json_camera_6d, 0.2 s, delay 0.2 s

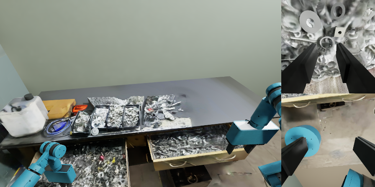R 414 239 567, 1 82 57, 100 -3 3, 72. L -418 526 757, 9 91 41, 99 -3 -14, 28. Base. Camera 707, 0 -81 -58
{"right": {"position": [0.414, 0.239, 0.567], "rotation": [-0.041, -0.570, 0.820, 0.999, -0.031, 0.029], "gripper": 0.072}, "left": {"position": [-0.418, 0.526, 0.757], "rotation": [0.119, -0.420, 0.900, 0.989, -0.030, -0.145], "gripper": 0.028}, "base": [0.000, 0.000, 0.000]}

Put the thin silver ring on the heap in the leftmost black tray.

{"right": {"position": [0.414, 0.239, 0.567], "rotation": [-0.043, -0.570, 0.821, 0.999, -0.031, 0.030], "gripper": 0.072}, "left": {"position": [-0.418, 0.535, 0.761], "rotation": [0.118, -0.419, 0.900, 0.989, -0.029, -0.143], "gripper": 0.029}, "base": [0.000, 0.000, 0.001]}
